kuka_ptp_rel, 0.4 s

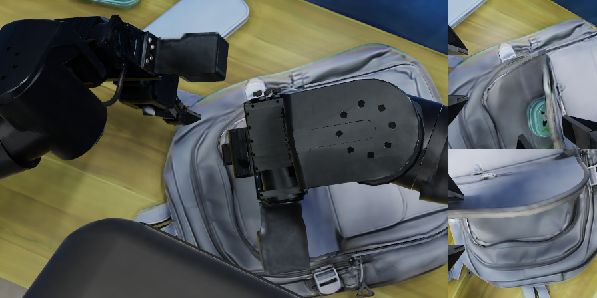R joints -79 -22 109 -114 38 -23 67, 282 24 182, 13 9 -99, -54 84 0, 52. L joints 5 36 -29 -132 -32 63 -70, 315 141 139, 15 -44 -88, -95 -32 0, 47. Camera 156 14 914, 15 7 -99, 43 -90 0

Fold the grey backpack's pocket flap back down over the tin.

R: PTP_REL {A1 7.02, A2 3.92, A3 5.86, A4 -3.20, A5 16.38, A6 11.85, A7 5.66}
R: GRIP(51.9)
L: GRIP(45.8)
